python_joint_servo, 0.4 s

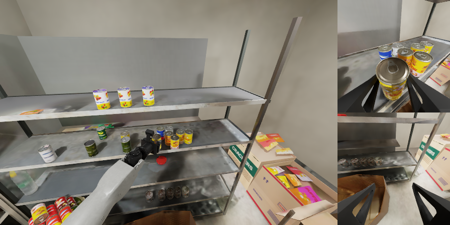R joints 15 -3 -1 62 -3 21 1, 438 -260 -422, 93 -1 -37, -1 -100 2, 89. L joints 21 34 -28 -100 41 25 -6, 725 146 87, 90 -38 -22, -40 -92 -1, 58. Torso joints -115. Base. Camera 148 62 582, 89 1 -46, 1 -100 0
right.servo_j([0.267, -0.055, -0.014, 1.085, -0.045, 0.370, 0.023])
right.gripper.move(0.089)
left.servo_j([0.373, 0.587, -0.491, -1.738, 0.707, 0.432, -0.111])
left.gripper.move(0.058)
torso.move(-0.115)
base.move(0.000, 0.000, 0.000)

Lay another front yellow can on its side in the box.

left.servo_j([0.270, 0.654, -0.442, -1.853, 0.734, 0.434, -0.131])
left.gripper.move(0.018)
